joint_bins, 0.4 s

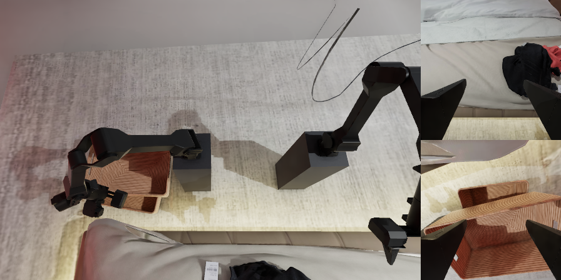R joints -67 135 74 -33 2 -48, 134 -584 339, -7 5 -100, -32 -95 -3, 86. L joints -1 70 75 -45 1 0, 352 241 754, 77 -3 -64, -3 -100 1, 86. Camera 299 -188 1341, -36 1 -93, 2 100 0

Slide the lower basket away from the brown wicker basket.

132 143 120 157 121 114 255 128 128 128 128 128 128 255
